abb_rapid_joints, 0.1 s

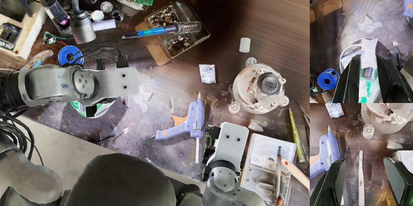R joints -23 -52 43 -38 82 27 -60, 232 -114 89, 66 8 -75, 12 -99 0, 44. L joints -58 75 -38 -36 -78 78 -3, 225 132 135, 22 -28 -93, -87 -49 -6, 19. Camera 111 -7 1017, 14 6 -99, 39 -92 0
T_ROB_R: MoveAbsJ [-23.3,-52.3,42.6,-38.2,82.4,27.4,-60.2], vmax, fine, tool0;
T_ROB_R: g_MoveTo 44.1;
T_ROB_L: MoveAbsJ [-58.2,75.4,-38.2,-35.7,-78.1,77.6,-2.5], vmax, fine, tool0;
T_ROB_L: g_MoveTo 18.7;

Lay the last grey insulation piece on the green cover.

T_ROB_R: g_MoveTo 44.3;
T_ROB_L: MoveAbsJ [-57.9,90.9,-40.0,-41.7,-66.0,64.5,-24.8], vmax, fine, tool0;
T_ROB_L: g_MoveTo 12.8;
